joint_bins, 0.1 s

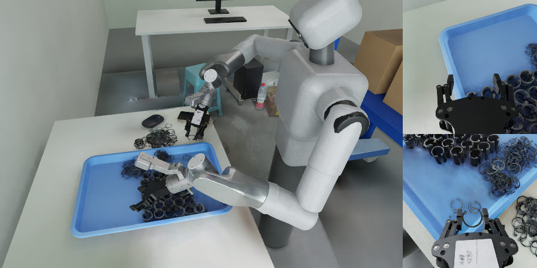R joints 60 67 -79 -117 63 35 11, 406 -104 109, 36 61 -71, 86 -51 1, 34. L joints -15 16 7 -104 -17 60 1, 572 232 120, 82 -9 -56, -14 -99 -4, 70. Camera 382 789 815, -1 -79 -62, -100 2 0

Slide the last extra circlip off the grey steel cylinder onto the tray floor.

125 119 128 132 127 128 123 114 128 128 128 128 128 128 128 255
